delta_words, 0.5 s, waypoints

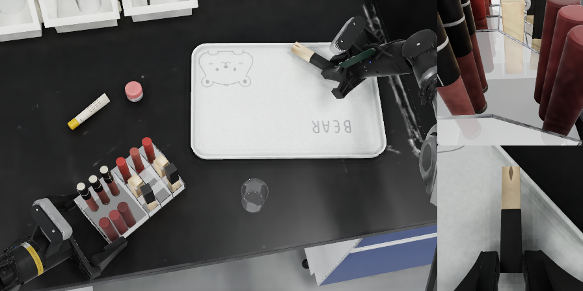R 227 933 594, -53 76 37, 54 -3 84, 16. L -210 942 281, 68 41 60, 66 -1 -75, 93. Camera 968, 0 91 41, 100 0 0

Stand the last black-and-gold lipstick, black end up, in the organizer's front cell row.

R left 61 up 57 near 54 tipnear 22 cw 20 tipleft 14 close 16 L right 0 close 7
